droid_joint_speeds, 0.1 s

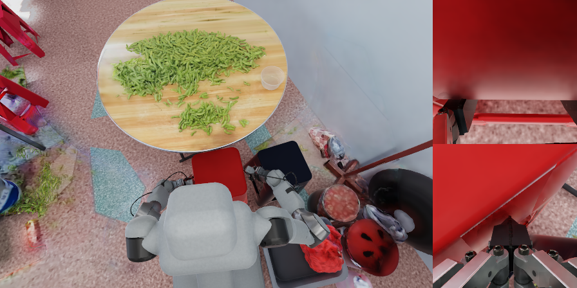R joints -70 50 6 77 1 -6 -31, 370 -238 412, 40 42 -81, 83 -55 12, 0. L joints 45 -78 7 -23 21 -30 33, 347 79 274, 19 -64 -75, -98 -19 -9, 70. Camera -6 -40 1935, 36 -2 -93, -9 -100 -1

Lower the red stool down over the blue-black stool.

[0.00, 0.01, -0.01, 0.02, 0.04, -0.01, -0.06, 1.00, -0.06, -0.06, -0.01, 0.15, -0.03, -0.16, -0.01, 0.31]
